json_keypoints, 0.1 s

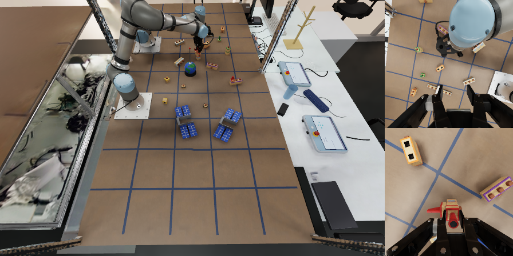R 484 145 98, -1 0 -100, 50 -86 -1, 31. L 480 281 398, 0 0 -100, -97 -26 0, 55. Camera 434 -1131 991, -1 49 -87, 100 -1 -1
{"right": {"points": [485.5, 144.7, 217.6, 471.5, 166.8, 97.7, 497.2, 122.6, 97.5]}, "left": {"points": [480.6, 281.4, 518.1, 444.0, 271.6, 398.2, 516.8, 290.9, 398.1]}}

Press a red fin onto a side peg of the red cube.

{"right": {"points": [485.1, 143.4, 212.6, 478.7, 152.2, 92.6, 488.9, 134.7, 92.5]}, "left": {"points": [480.5, 281.3, 518.1, 443.9, 271.5, 398.2, 517.0, 290.9, 398.1]}}
